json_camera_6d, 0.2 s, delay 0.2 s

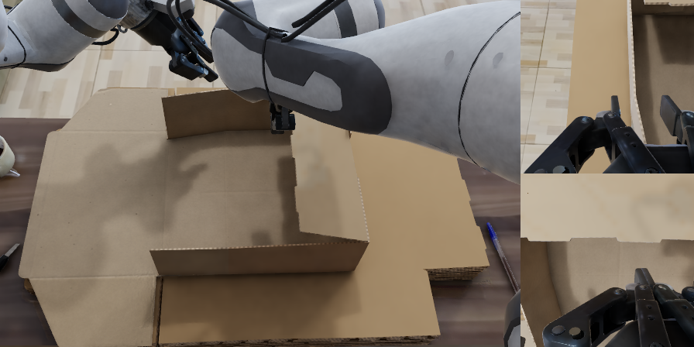R 28 -73 811, -4 55 83, 6 83 -55, 1. L -89 -193 922, 58 41 70, 5 84 -54, 44. Camera 899, 5 -55 -84
{"right": {"position": [0.028, -0.073, 0.811], "rotation": [0.997, -0.026, 0.070, 0.060, 0.835, -0.548], "gripper": 0.001}, "left": {"position": [-0.089, -0.193, 0.922], "rotation": [0.813, -0.349, -0.467, 0.053, 0.842, -0.536], "gripper": 0.044}}

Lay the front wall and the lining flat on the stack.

{"right": {"position": [0.028, -0.073, 0.811], "rotation": [0.997, -0.024, 0.069, 0.058, 0.836, -0.546], "gripper": 0.000}, "left": {"position": [-0.091, -0.191, 0.925], "rotation": [0.814, -0.355, -0.461, 0.057, 0.837, -0.544], "gripper": 0.044}}
